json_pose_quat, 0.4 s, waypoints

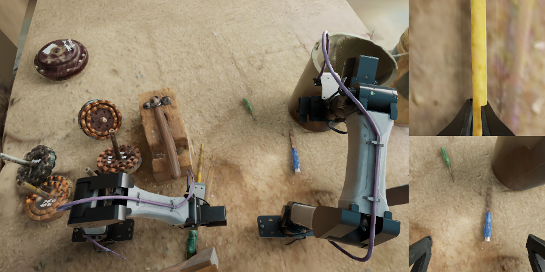R 276 -360 318, 49 0 -87, -1 -100 0, 90. L 68 4 14, 34 -2 -94, -11 -99 -2, 7. Camera -119 -30 904, 48 -1 -88, -2 -100 -1
{"right": {"position": [0.276, -0.360, 0.318], "rotation": [0.000, -0.967, 0.005, -0.255], "gripper": 0.090}, "left": {"position": [0.068, 0.004, 0.014], "rotation": [0.001, 0.983, -0.054, 0.174], "gripper": 0.007}}

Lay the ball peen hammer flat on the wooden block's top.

{"left": {"position": [0.068, -0.012, 0.010], "rotation": [0.008, 0.980, -0.105, 0.169], "gripper": 0.002}}
